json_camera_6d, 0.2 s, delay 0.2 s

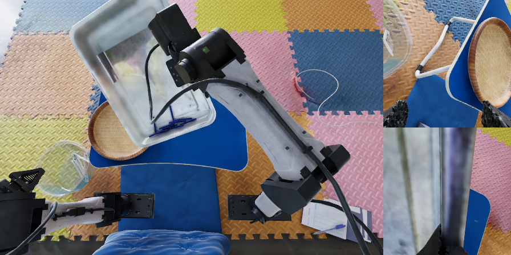R -1 -169 534, 0 -32 95, 91 -40 -13, 3. L -465 149 590, 22 -41 88, 65 -61 -45, 64. Camera 736, 0 -32 -95
{"right": {"position": [-0.001, -0.169, 0.534], "rotation": [-0.420, -0.860, -0.290, 0.908, -0.399, -0.130], "gripper": 0.003}, "left": {"position": [-0.465, 0.149, 0.590], "rotation": [-0.722, -0.678, -0.134, 0.655, -0.608, -0.448], "gripper": 0.064}}

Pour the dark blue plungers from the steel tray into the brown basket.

{"right": {"position": [-0.080, -0.208, 0.487], "rotation": [-0.581, -0.660, -0.477, 0.810, -0.413, -0.416], "gripper": 0.000}, "left": {"position": [-0.465, 0.149, 0.590], "rotation": [-0.722, -0.678, -0.134, 0.655, -0.608, -0.449], "gripper": 0.064}}
